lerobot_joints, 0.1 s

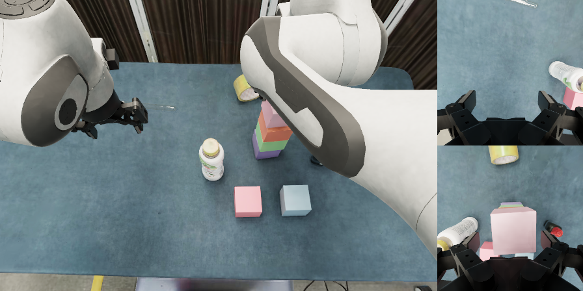R joints 7 4 1 -114 1 119 -46, 570 -163 298, 2 1 -100, 16 -99 -1, 85. L joints -23 -14 14 -132 4 119 -64, 468 193 306, -1 0 -100, 16 -99 0, 85. Camera 206 -26 869, 38 1 -92, 2 -100 0
{"right_j1.pos": 7.1, "right_j2.pos": 4.4, "right_j3.pos": 1.0, "right_j4.pos": -113.8, "right_j5.pos": 0.6, "right_j6.pos": 119.4, "right_j7.pos": -45.9, "right_grip.pos": 99, "left_j1.pos": -22.6, "left_j2.pos": -13.8, "left_j3.pos": 14.4, "left_j4.pos": -132.2, "left_j5.pos": 3.9, "left_j6.pos": 118.5, "left_j7.pos": -64.4, "left_grip.pos": 100}

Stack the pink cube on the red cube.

{"right_j1.pos": 7.1, "right_j2.pos": 4.9, "right_j3.pos": 0.9, "right_j4.pos": -111.9, "right_j5.pos": 0.2, "right_j6.pos": 116.8, "right_j7.pos": -45.9, "right_grip.pos": 99, "left_j1.pos": -22.6, "left_j2.pos": -13.8, "left_j3.pos": 14.4, "left_j4.pos": -132.2, "left_j5.pos": 3.9, "left_j6.pos": 118.5, "left_j7.pos": -64.4, "left_grip.pos": 100}
